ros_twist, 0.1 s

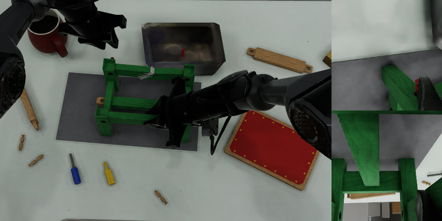R 335 60 89, 5 70 -71, -100 6 0, 14. L 495 156 131, 5 -35 -93, -7 -93 35, 22. Camera -23 23 955, 40 1 -92, 2 -100 0

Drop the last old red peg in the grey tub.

right_twist: {linear: {x: 0.000, y: 0.000, z: 0.000}, angular: {x: 0.00, y: 0.00, z: 0.00}}
right_gripper: {position: 0.000}
left_twist: {linear: {x: 0.000, y: 0.000, z: 0.000}, angular: {x: -0.03, y: -0.02, z: 0.02}}
left_gripper: {position: 0.023}
